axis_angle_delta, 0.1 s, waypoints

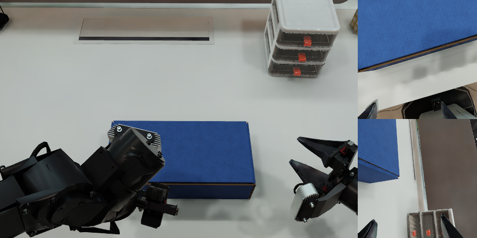R 334 -227 127, 77 62 -15, 21 -2 98, 59. L 245 67 151, 44 -14 -89, -29 -96 1, 59. Camera 11 -7 698, 58 0 -82, 0 -100 0

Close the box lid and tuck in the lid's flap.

right position: 0.1 -0.1 0.0; rotation: 0.33 -0.12 -0.94 0.4; gripper: 6.0
left position: 0.4 0.1 0.5; rotation: -0.22 -0.84 0.49 1.3; gripper: 6.0
